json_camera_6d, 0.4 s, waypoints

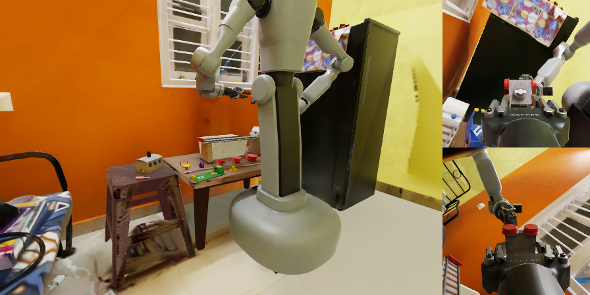R 230 -330 1349, -97 -22 -6, 18 -91 36, 60. L 174 -337 1330, 92 6 38, 38 -27 -89, 42. Camera 450, 1 -97 -25
{"right": {"position": [0.230, -0.330, 1.349], "rotation": [0.129, -0.342, -0.931, 0.181, -0.914, 0.362], "gripper": 0.060}, "left": {"position": [0.174, -0.337, 1.330], "rotation": [-0.052, -0.962, 0.268, 0.380, -0.267, -0.885], "gripper": 0.042}}

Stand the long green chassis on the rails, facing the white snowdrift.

{"right": {"position": [0.230, -0.330, 1.349], "rotation": [0.130, -0.342, -0.931, 0.181, -0.915, 0.361], "gripper": 0.019}, "left": {"position": [0.155, -0.338, 1.324], "rotation": [-0.052, -0.962, 0.268, 0.383, -0.267, -0.884], "gripper": 0.043}}
